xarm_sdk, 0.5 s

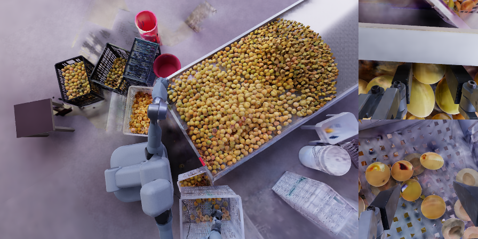R 434 -404 -25, 34 33 -88, 89 -43 18, 65. L 141 711 14, 0 0 -100, -42 91 0, 35. Camera 197 291 1417, 3 11 -99, 98 -18 1
right.set_servo_cartesian([434.4, -403.8, -25.1, 168.6, -25.9, 69.4])
right.set_gripper_position(549)
left.set_servo_cartesian([141.4, 710.6, 14.4, -179.9, -0.1, -155.4])
left.set_gripper_position(294)

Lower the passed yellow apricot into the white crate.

right.set_servo_cartesian([433.4, -403.6, 22.1, 168.1, -29.2, 72.1])
right.set_gripper_position(470)
left.set_servo_cartesian([141.4, 710.3, 35.7, -179.9, -0.1, -155.4])
left.set_gripper_position(256)
